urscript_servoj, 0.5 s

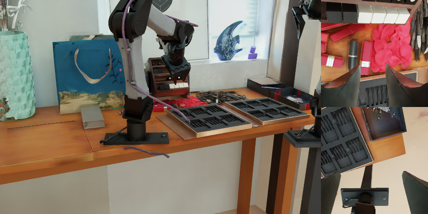R joints -12 85 110 -87 -6 -9, 273 -354 304, 48 0 -87, -2 -100 -1, 87. L joints -34 79 55 -27 -23 -50, 315 147 127, 69 0 -72, 30 -91 29, 34. Camera -1015 268 444, 95 -3 -31, -4 -100 0
servoj([-0.2052, 1.4759, 1.9223, -1.5175, -0.0968, -0.1595]) # right
rq_move(0) # right
servoj([-0.5949, 1.3781, 0.9657, -0.4800, -0.3978, -0.8772]) # left
rq_move(156) # left

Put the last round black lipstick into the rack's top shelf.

servoj([-0.7007, 1.2350, 0.5866, -0.2029, -0.5664, -0.7615]) # left
